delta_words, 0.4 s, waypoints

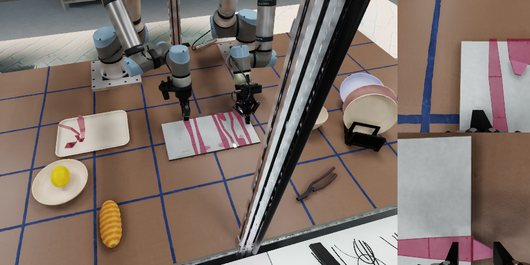R -62 894 898, 4 99 -14, -24 15 96, 36. L 217 895 862, 14 81 -56, -97 -1 -25, 0. Camera 918, 0 75 67, 100 0 0

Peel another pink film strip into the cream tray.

R right 1 up 9 near 8 tipaway 0 close 1 L down 2 away 1 tipaway 0 open 1
